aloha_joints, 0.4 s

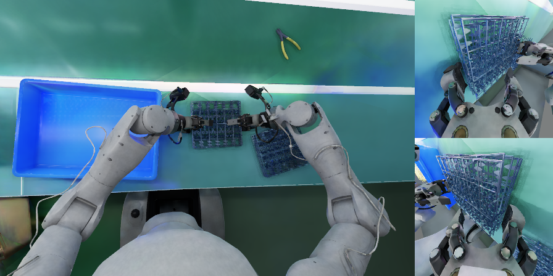R joints -47 -33 35 -81 20 0 66, 378 -222 46, -3 69 -72, 2 -72 -70, 86. L joints 60 -86 -52 -81 22 29 -62, 374 -94 48, 4 -70 -72, 4 -71 70, 87. Camera 295 -2 838, 3 -14 -99, -1 -99 14
[1.056, -1.496, -0.904, -1.414, 0.388, 0.506, -1.087, 0.72, -0.816, -0.572, 0.614, -1.408, 0.351, 0.006, 1.153, 0.71]

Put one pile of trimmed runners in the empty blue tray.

[1.032, -1.484, -0.906, -1.514, 0.388, 0.593, -1.143, 0.71, -0.790, -0.520, 0.645, -1.502, 0.393, 0.068, 1.188, 0.70]
